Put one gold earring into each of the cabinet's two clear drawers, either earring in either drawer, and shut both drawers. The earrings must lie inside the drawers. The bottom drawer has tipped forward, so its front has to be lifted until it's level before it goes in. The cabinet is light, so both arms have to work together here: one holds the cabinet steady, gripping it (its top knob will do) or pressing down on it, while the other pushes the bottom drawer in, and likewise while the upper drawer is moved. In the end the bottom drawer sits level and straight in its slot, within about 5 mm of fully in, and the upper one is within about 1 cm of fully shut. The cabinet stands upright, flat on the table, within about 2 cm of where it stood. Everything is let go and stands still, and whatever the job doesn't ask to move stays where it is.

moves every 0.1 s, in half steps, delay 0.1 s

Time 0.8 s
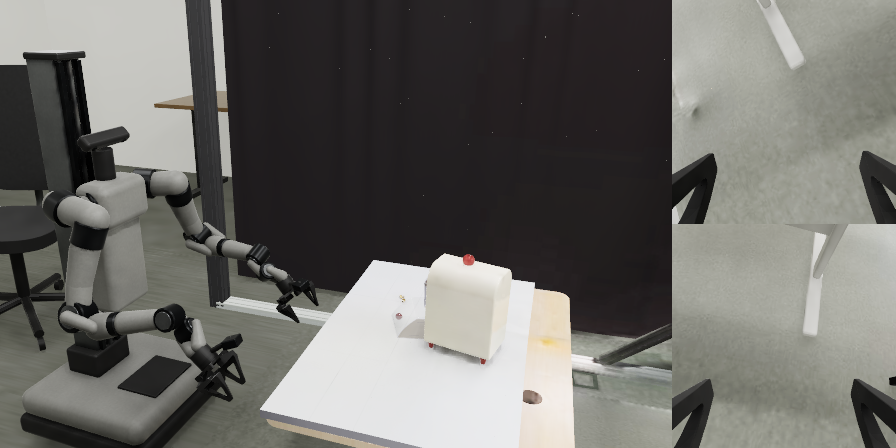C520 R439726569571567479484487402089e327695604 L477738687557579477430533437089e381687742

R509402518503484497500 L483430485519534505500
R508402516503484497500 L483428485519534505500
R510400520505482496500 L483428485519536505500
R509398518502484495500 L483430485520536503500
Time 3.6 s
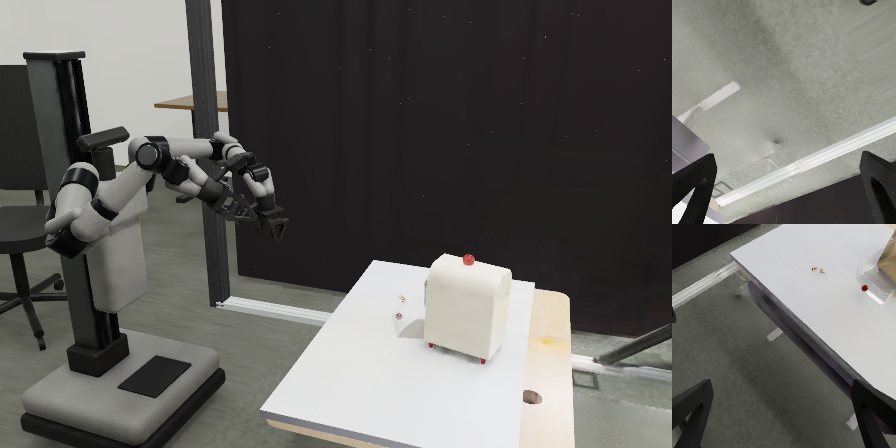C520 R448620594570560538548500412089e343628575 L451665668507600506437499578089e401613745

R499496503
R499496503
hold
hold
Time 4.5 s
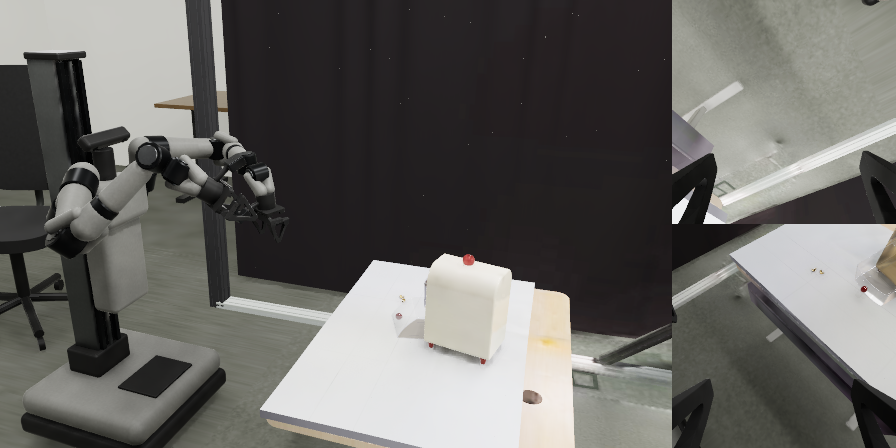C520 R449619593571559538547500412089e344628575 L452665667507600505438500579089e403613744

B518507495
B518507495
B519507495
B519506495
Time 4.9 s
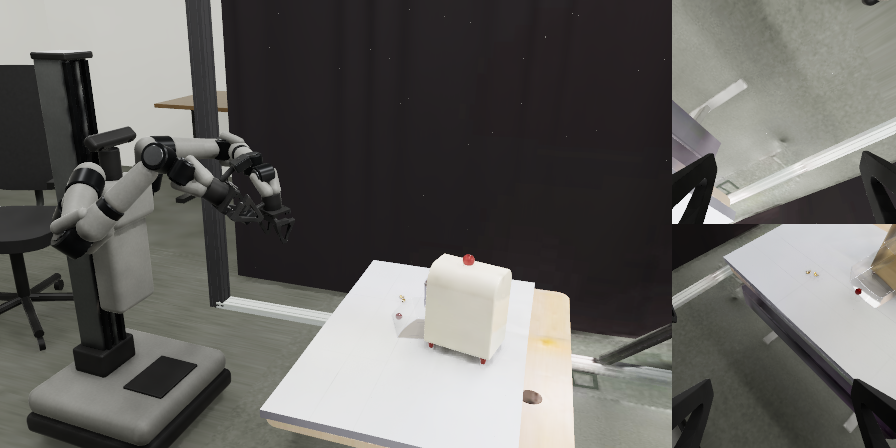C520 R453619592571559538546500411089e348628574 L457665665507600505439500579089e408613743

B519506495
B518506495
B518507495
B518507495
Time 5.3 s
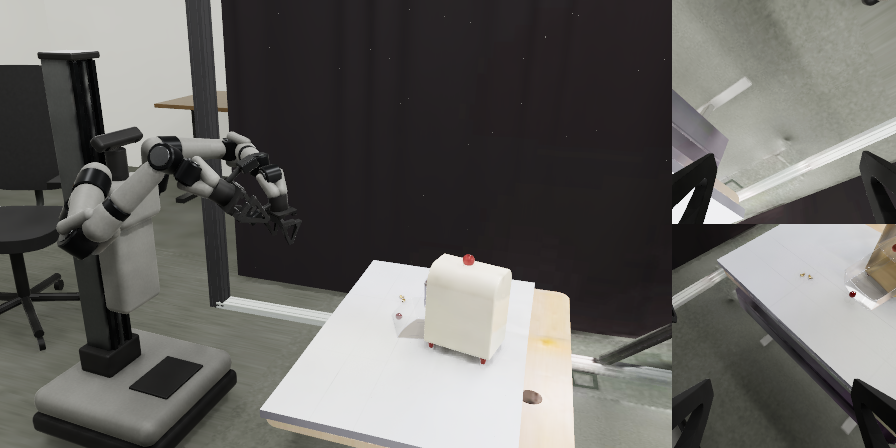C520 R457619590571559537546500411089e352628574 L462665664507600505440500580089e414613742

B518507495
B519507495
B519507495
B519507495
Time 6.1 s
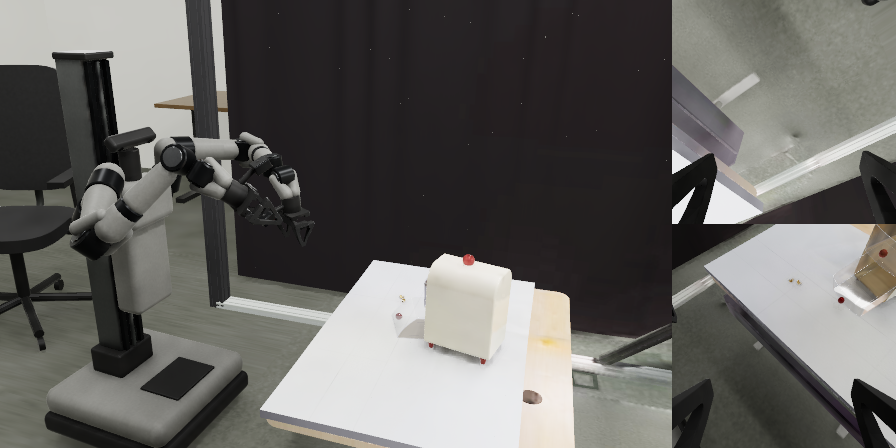C520 R465619586572559535543500410089e360628573 L472665660507600505442500581089e426613739

B518507495
B518507495
B518507495
B518507495
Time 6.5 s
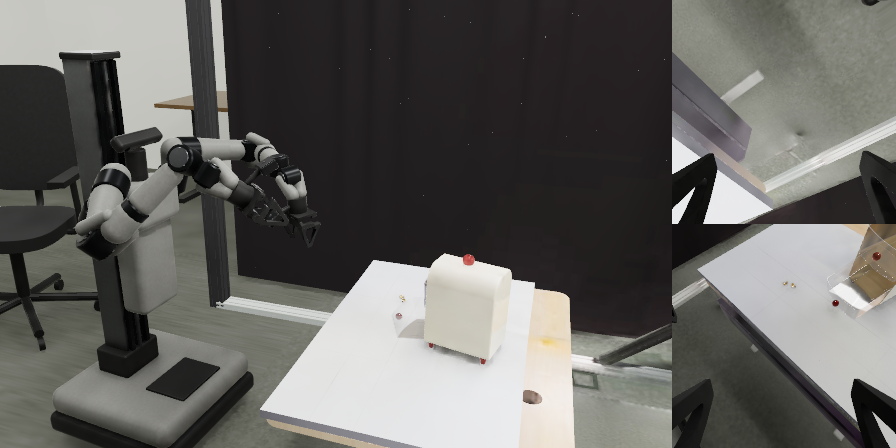C520 R469619585573559534543500409089e364628572 L477665658507600505443500582089e432613738

B519507495
B519506495
B519506495
B518506495
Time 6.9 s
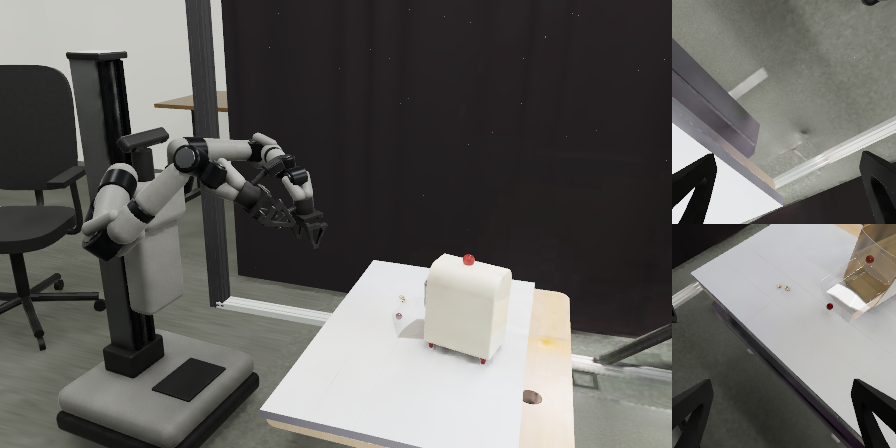C520 R473619583573559534542500409089e367628571 L481665656507600505443500582089e437613736

B518507495
B518507495
B518507495
B518507495
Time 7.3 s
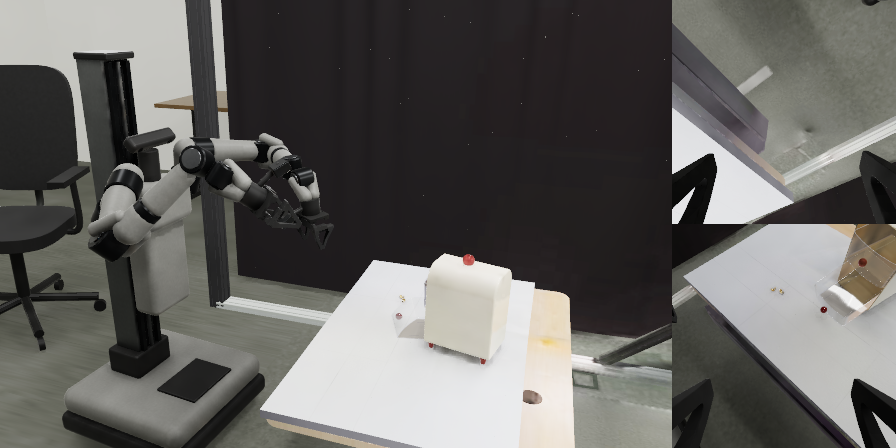C520 R477619581573559533541500409089e371628570 L486665654507600505444500583089e443613735

B518507495
B518507495
B519506495
B519506495
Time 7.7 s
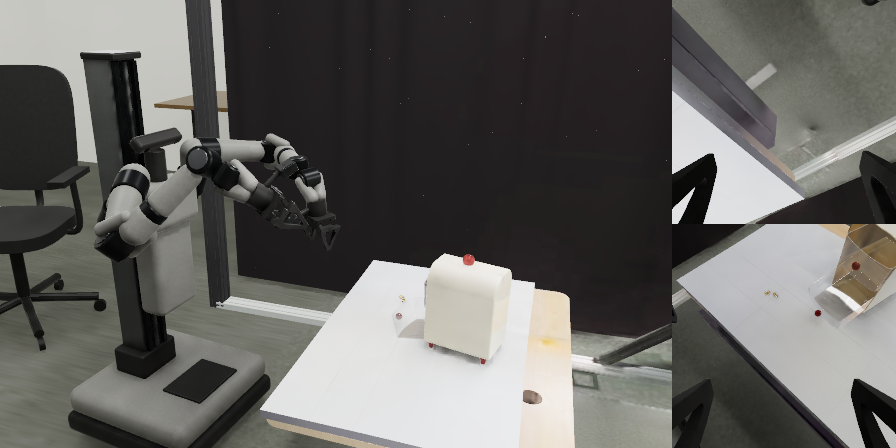C520 R481619579574559532540500408089e375628570 L491665652507600505445500584089e448613733

B519506494
B518507495
B518507495
B518507495
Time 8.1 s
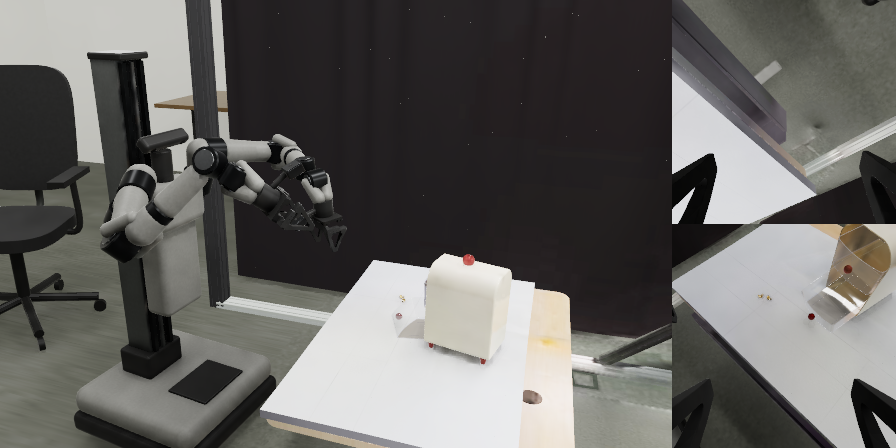C520 R484619577574559531539500408089e378628569 L495665650507600505446500584089e453613731

B518507495
B518507495
B518507495
B518506495
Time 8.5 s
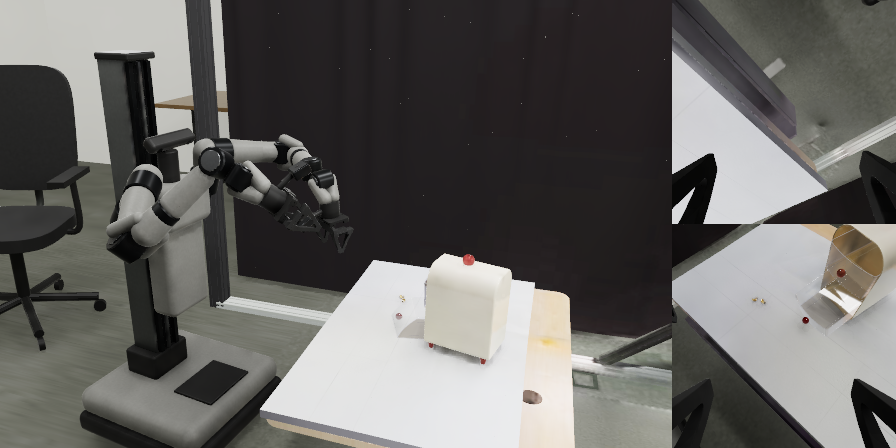C520 R489619575574559530538500407089e383628568 L500665648508600505447500585089e459613730

B518506495
B519506495
B519507495
B519507495
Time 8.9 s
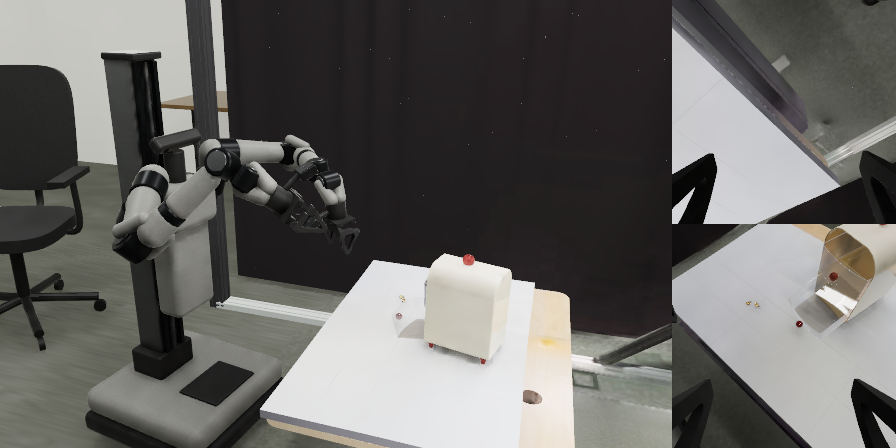C520 R492619573575559530537500407089e386628567 L504665646508600504448500585089e464613728

B518507495
B518507495
B518507495
B518507495
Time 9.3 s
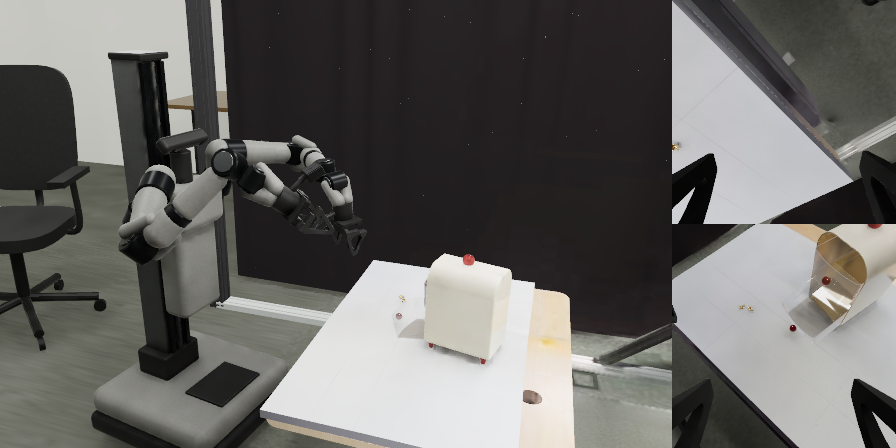C520 R496619571575559529536500407089e390628566 L510665643508600504449500586089e471613726

B518507495
B518506495
B518506495
B518506495
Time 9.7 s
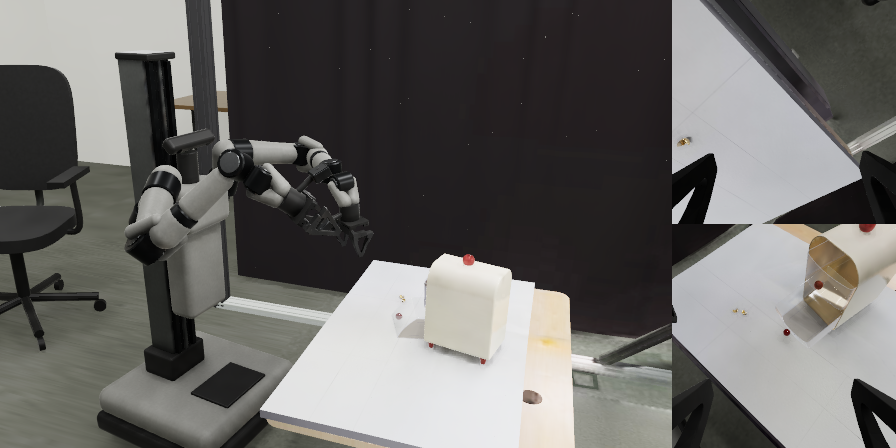C520 R500619569575559528535500406089e394628565 L514665641508600504450500587089e476613724

B518507495
B518507495
B519507495
B519507495
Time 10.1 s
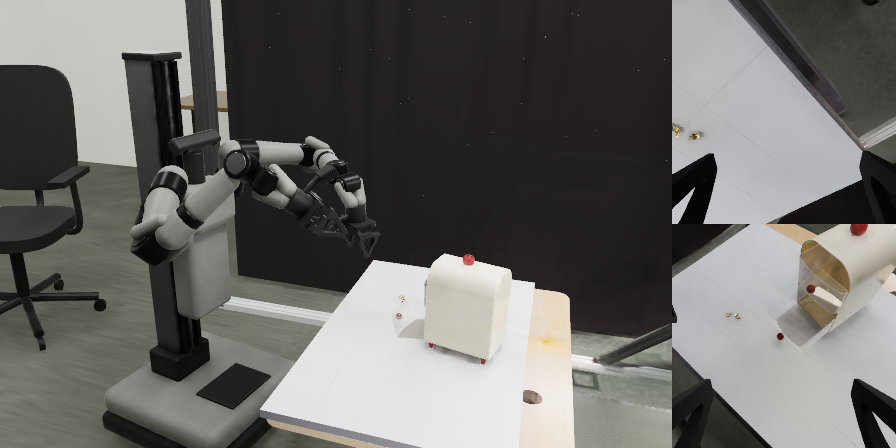C520 R503619567576559527534500406089e397628564 L518665639508600504451500587089e481613723

B519507495
B518507495
B518507495
B518507495
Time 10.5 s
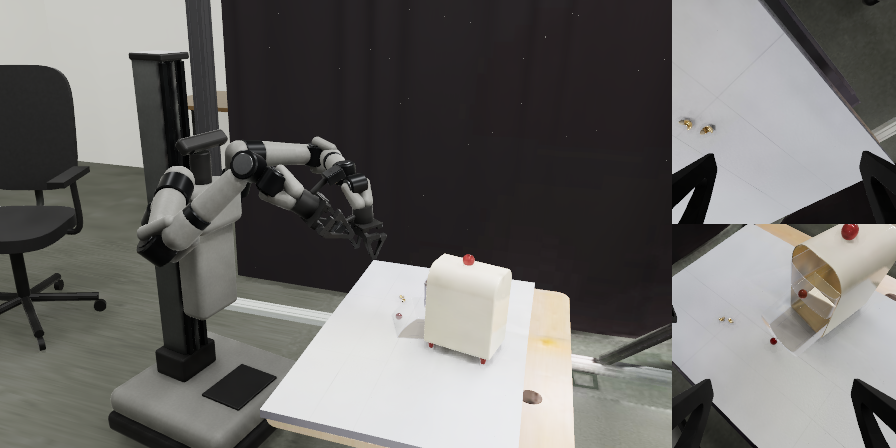C520 R507619565576559527533500405089e401628563 L523665637508600504452500587089e486613721

B518507495
B518506495
B518506495
B518506495
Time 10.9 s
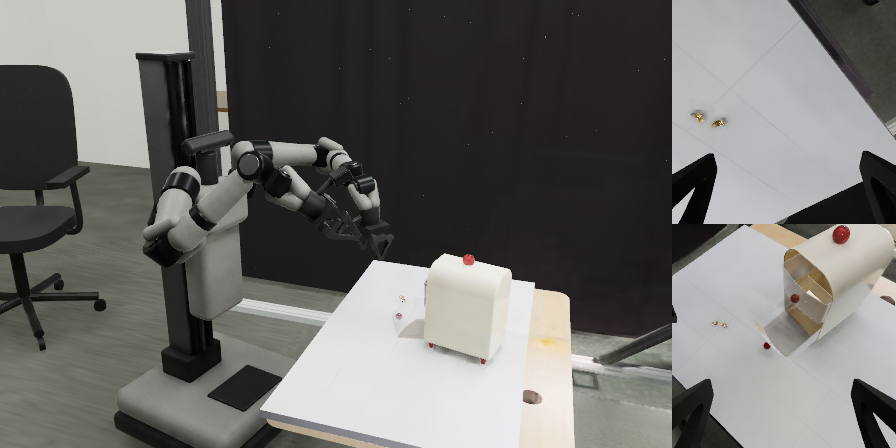C520 R511619562576559526532500405089e405628562 L527665634508600504453500588089e492613719

B518507495
B518507495
B519507494
B519507495
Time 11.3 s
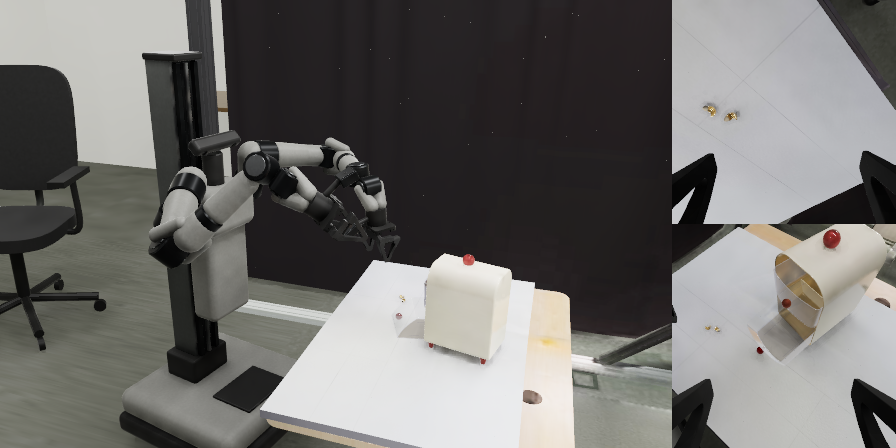C520 R515619560577559525531500405089e409628561 L532665631508600504454500589089e498613716

B519507495
B518507495
B518507495
B518507495
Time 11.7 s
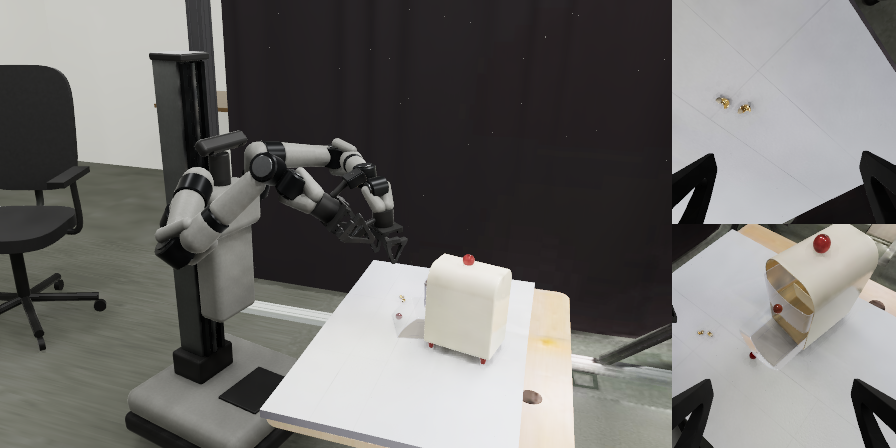C520 R518619558577559524530500404089e412628560 L536665629508600504454500589089e502613714

B518507495
B518506495
B518506495
B518506495
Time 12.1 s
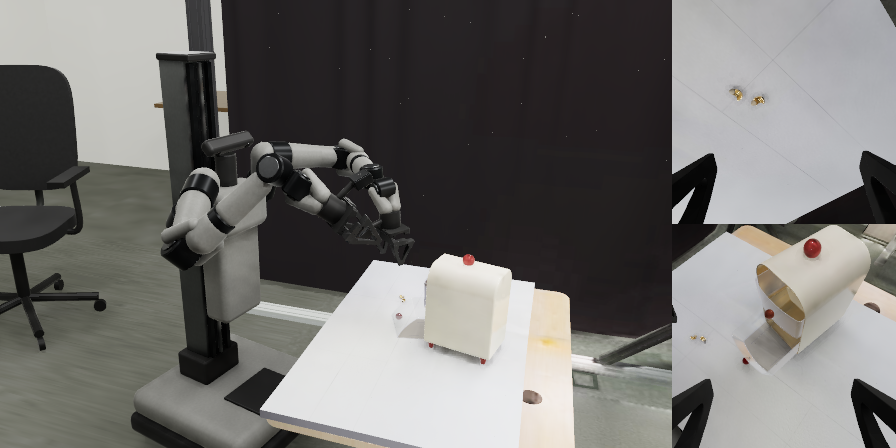C520 R523619555577559523528500404089e416628558 L541665626508600504456500590089e508613712

B518507495
B518507495
B518507495
B518507495
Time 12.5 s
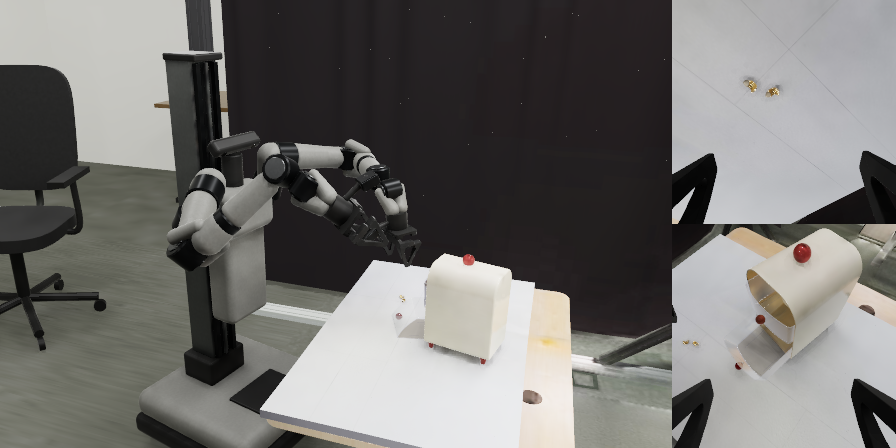C520 R526619553577559522528500404089e419628557 L545665624508600504456500590089e513613710

B518507495
B518507495
B518507495
B514505496
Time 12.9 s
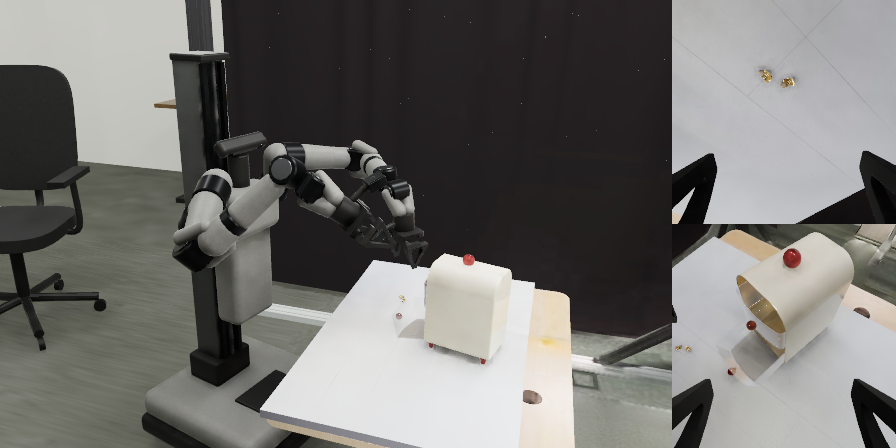C520 R529619550577559522527500404089e423628556 L549665621508600504457500590089e518613708

B509504498
B505502499
hold
hold
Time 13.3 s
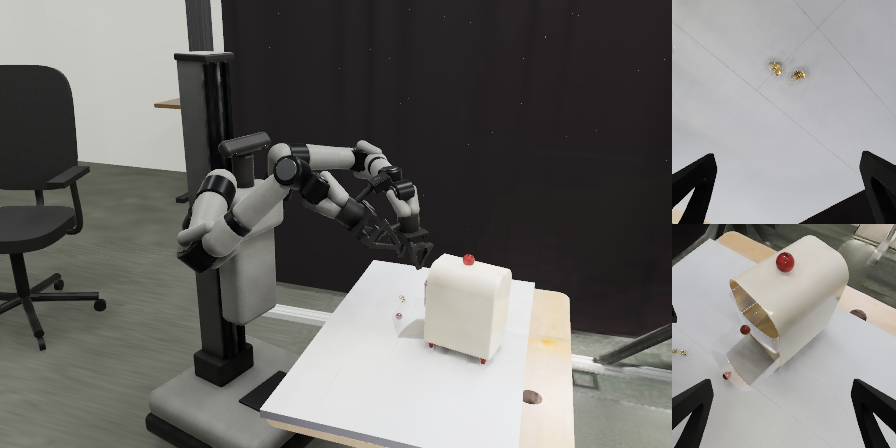C520 R531619549578559521526500403089e425628555 L551665620508600504458500591089e521613707

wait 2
R506502501 L500504500500508500500
R510504500 L499508498499516498500
R518504505 L498514501498526497494
R525508507499498498500 L501520504499532496494e488482511
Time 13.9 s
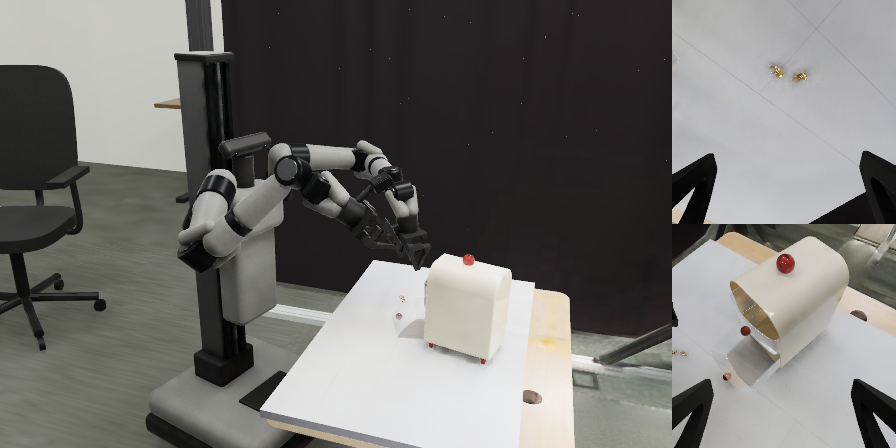C520 R532620550577559522526501404089e426628555 L551666620509600502468501595087e520613707

R532508507498498497494 L498522504499536496492e487478509
R536510507501500497494e516492506 L499514503498536494500
R543512509501500497493e522490507 L502504499495538493493
R544510514 L504512502497538492500
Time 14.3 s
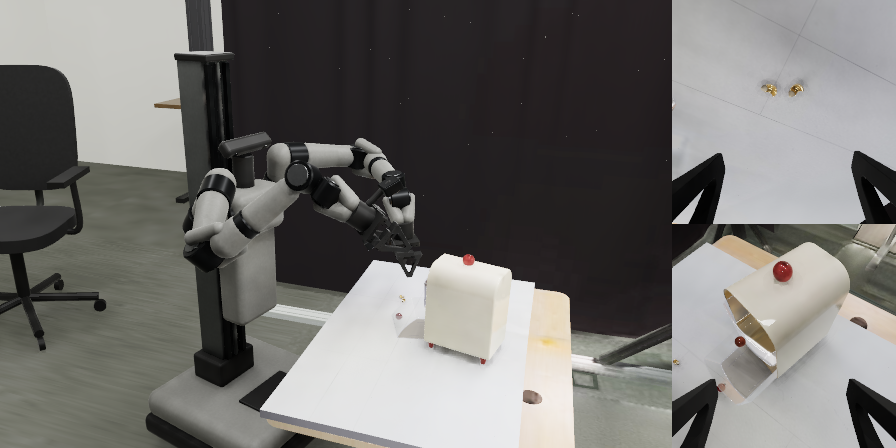C520 R540622551578558522527501404081e430627557 L549670620512599498499502600076e519612709

R545508515499498498494 L505518504498536494493
R546512514499498498500 L502524506499536496500
R545512512501498497494 L503520505497536495493e498500501
R546512510 L505518504497536495500e498498501
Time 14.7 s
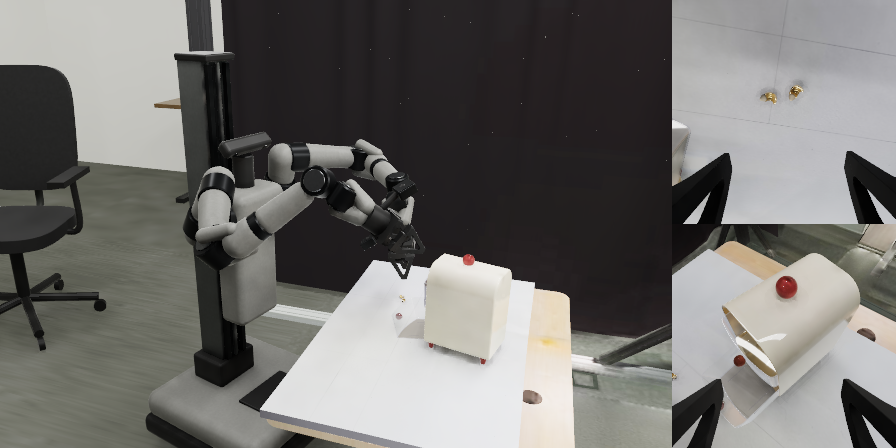C520 R547624553579557524528501404075e435627558 L548673619514599492523504597069e519613709

R547514511499498498494 L505520507498538494493
R546512514 L501516502498538494500
R546512517499496498495 L500518500498538494493
R545512515 L499524503498536494500
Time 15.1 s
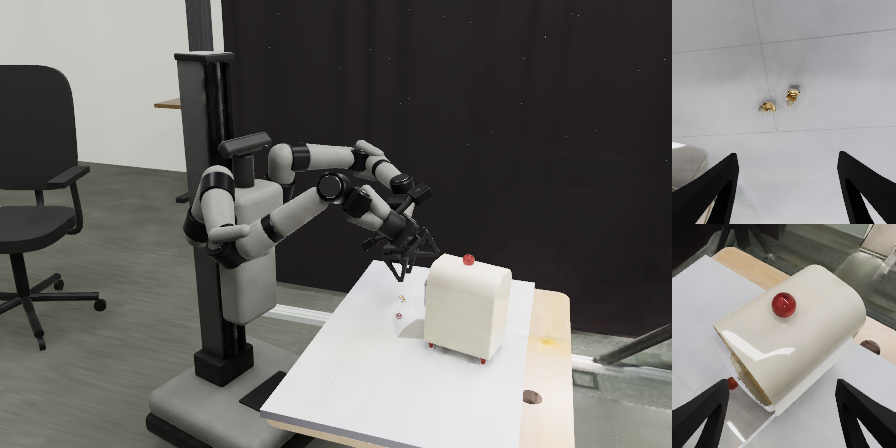C520 R556627555579556524529500404068e442627561 L548677621515598488548503587060e520614709

R546512517501496497494 L497522499498538494493
R546512517 L496520498499540496500
R541514518499496498495 L496520498498538497493
R537512518 L497522499498534497500
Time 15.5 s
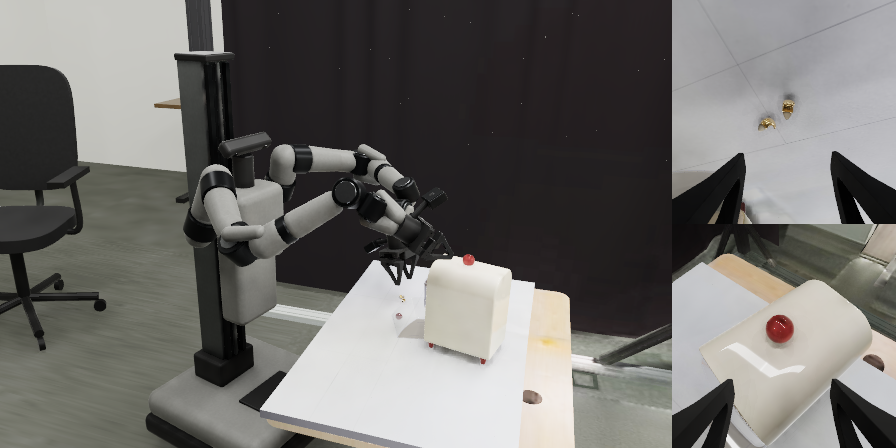C520 R565630557580555525530500405060e448627564 L548681621515597482572502569050e521618709

R524506513 L497518502499522498500
R520504511 L493516497499524498500
R520504508 L494512495498530497500
R518506509500498500500 L493512497498524497500
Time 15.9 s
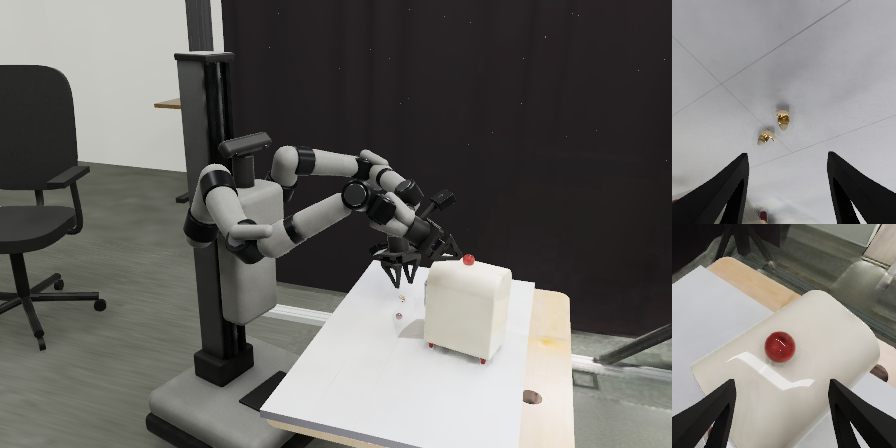C520 R568631557580555525530500405059e451627566 L548683621514597479582501557049e523622708

R512504511 L492518498500514500495
R506502505 L494518499500506500495
R506502505 L499516498499504498500
R506504505 L499516498499504498500
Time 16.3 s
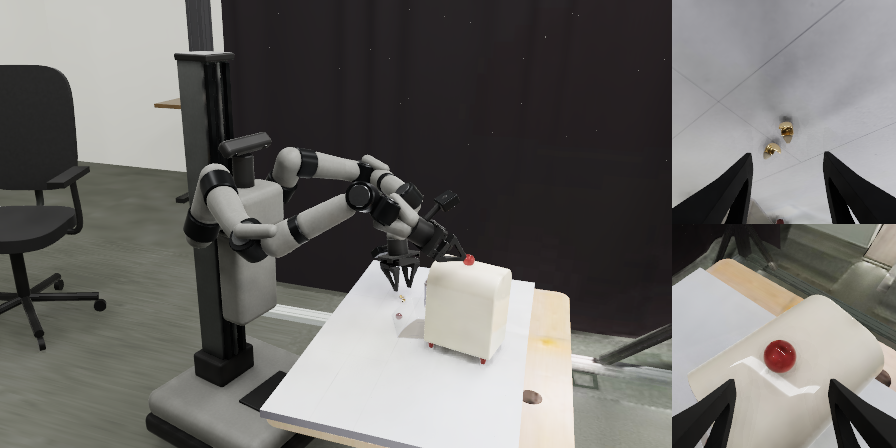C520 R570631558580555525530500405059e453626567 L547686621513597478586501552044e523626708

R506504505 L499512498
R505504504 L499508498
R502502503
R503502505
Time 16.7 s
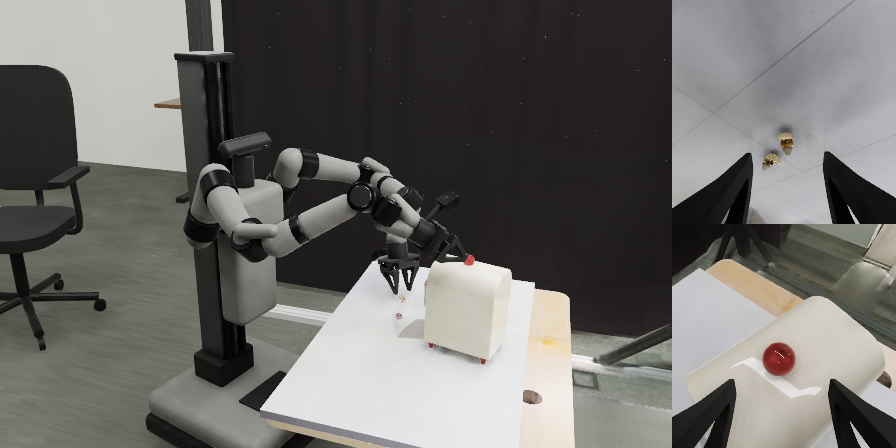C520 R571632558580555525530500405059e453626567 L547688622513597478586501552044e524627708

R501502504
R501502504
hold
hold
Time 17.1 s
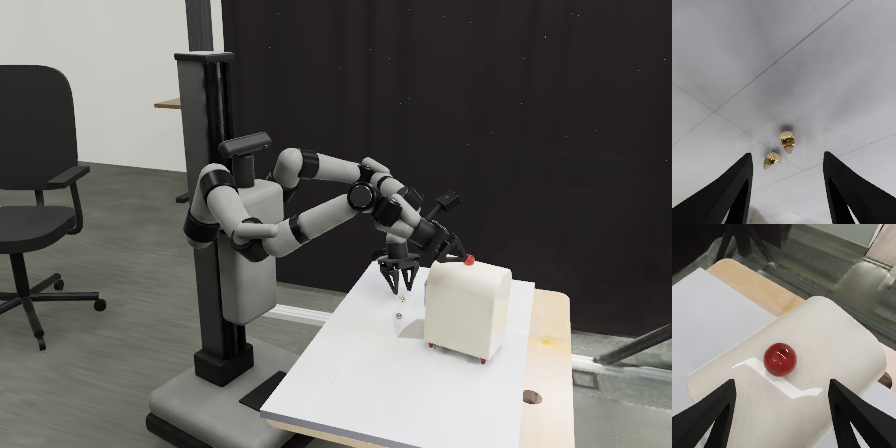C520 R571632559580555526531500405059e454626568 L547688621513597478586500551044e524627708

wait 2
R517510507499498498495 L500508500
R532520512499498498495 L498516501
R541528517503500500490 L498522501500502500495
R541528517503500500492 L501524502500502500495
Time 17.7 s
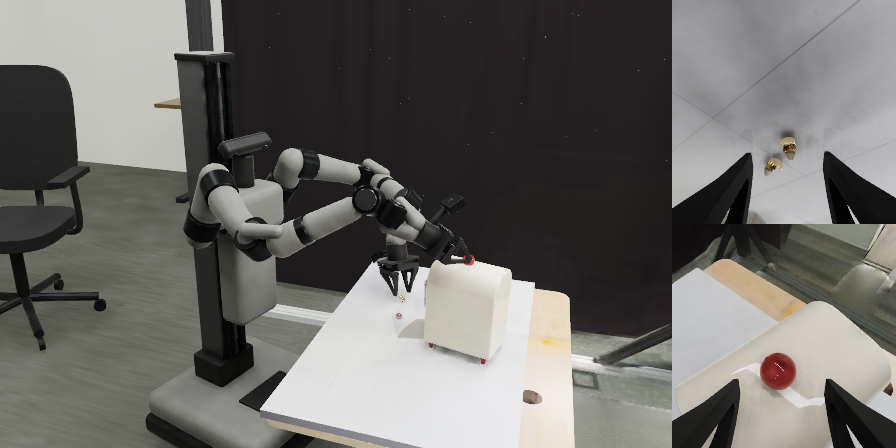C520 R575635560580555526531500405051e456627569 L547690621513597478587500550042e524628708

R525512512500500500490 L501514502500500500490
R509500506500500500490 L498506501501500502490
R500496500500500500492 L500500500500500500490
hold
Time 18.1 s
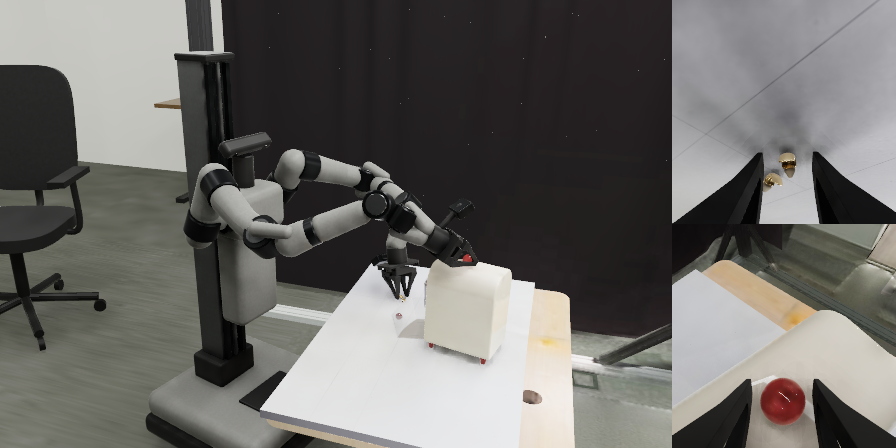C520 R579637562580555526531500405036e459626572 L547692621513597477587500550027e524630708

hold
hold
R499500496
hold
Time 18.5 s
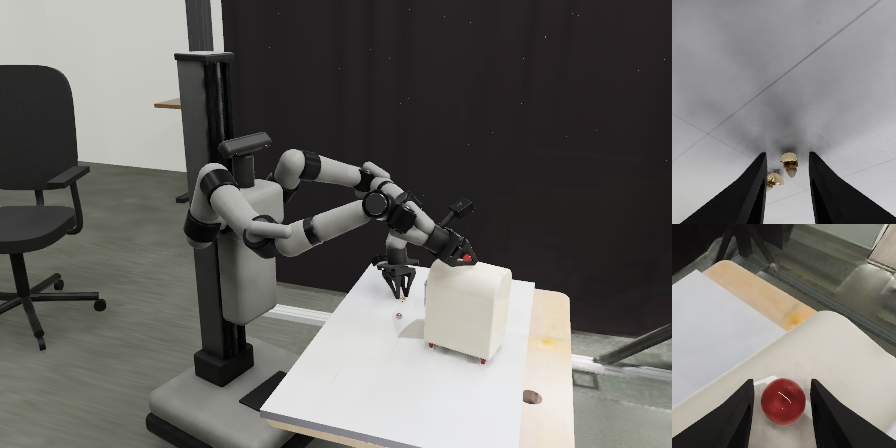C520 R579637562579555526531500405036e459626572 L547692621513597477587500550026e524630708

R499500498500500500495 L500500500500498500495
R500498500499500498495 L500500500500498500495
R500498500500500500490 L500500500500500500490
R499502498500500500490 L500500500500500500490
